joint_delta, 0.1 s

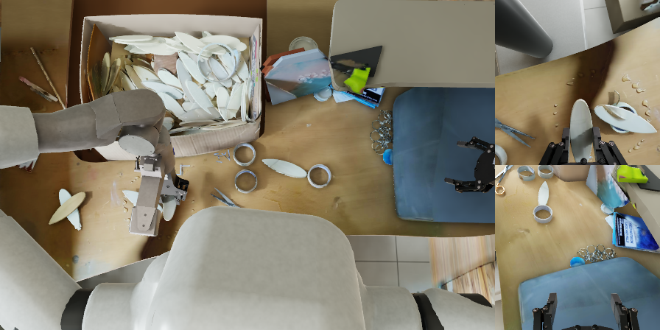R joints 51 112 -84 -101 44 -26 51, 284 -408 152, 36 61 -71, 93 -33 18, 69. L joints -101 46 128 -117 5 -31 -63, 222 173 66, -29 1 -96, 9 100 -1, 28. Camera 52 6 1021, 25 0 -97, 1 -100 0

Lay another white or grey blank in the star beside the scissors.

R500500500500500500500501 L506485493504458565497472
